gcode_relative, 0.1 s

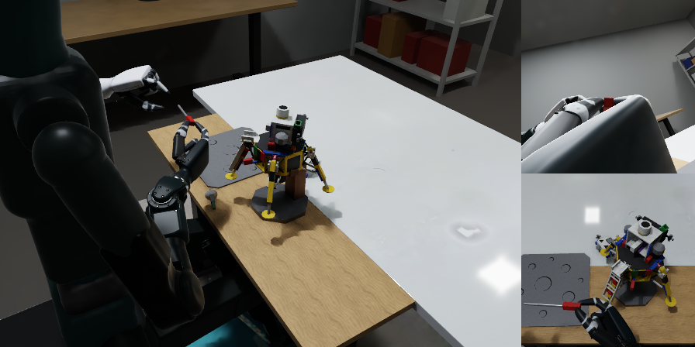R 308 98 234, 35 72 59, 92 -16 -35, 11, tips -31 66 212, -23 95 206, -28 67 143, -46 80 131, -69 90 130. L 290 223 244, 56 -76 -32, 48 -2 88, 34, tips 6 67 219, 1 120 214, 16 74 153, 34 84 140, 58 94 142. Camera -34 -789 747, 42 69 -58, 85 -52 -1

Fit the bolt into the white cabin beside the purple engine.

T1 G91 G1 X1.0 Y11.4 Z-2.4 A-0.6 B0.7 C0.9 S0.0
T2 G91 G1 X-0.1 Y-0.2 Z-0.3 A0.0 B0.0 C0.0 S41.2
